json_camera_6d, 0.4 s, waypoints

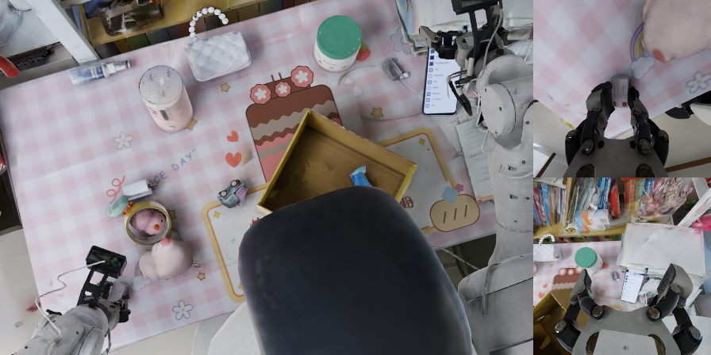R 328 -277 1142, -22 -69 69, 97 -25 5, 120. L -301 240 1301, 9 -13 99, 95 30 -5, 25. Camera 1337, 0 -16 -99
{"right": {"position": [0.328, -0.277, 1.142], "rotation": [-0.138, -0.676, -0.724, 0.966, -0.255, 0.053], "gripper": 0.120}, "left": {"position": [-0.301, 0.240, 1.301], "rotation": [0.289, -0.945, -0.154, 0.953, 0.299, -0.046], "gripper": 0.025}}

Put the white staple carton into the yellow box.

{"right": {"position": [0.328, -0.277, 1.142], "rotation": [-0.137, -0.675, -0.725, 0.966, -0.254, 0.055], "gripper": 0.120}, "left": {"position": [-0.299, 0.234, 1.260], "rotation": [0.302, -0.941, -0.154, 0.948, 0.314, -0.055], "gripper": 0.000}}
